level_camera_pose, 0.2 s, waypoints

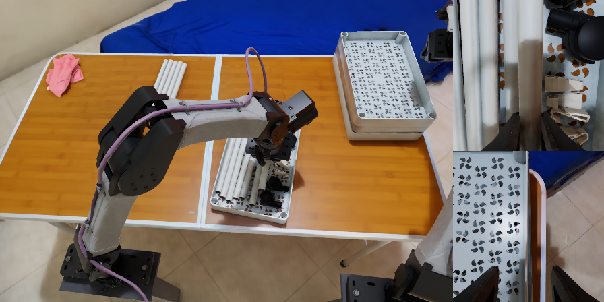R 496 564 588, 1 86 52, 100 1 -4, 40. L 75 679 382, 7 96 27, 97 -1 -23, 15. Camera 731, -4 87 50, 100 5 0
R624641397501586552600501496040 L519670345507596527597499477015

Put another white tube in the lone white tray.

R624641397502586552600501494040 L518675345505597525597501477021
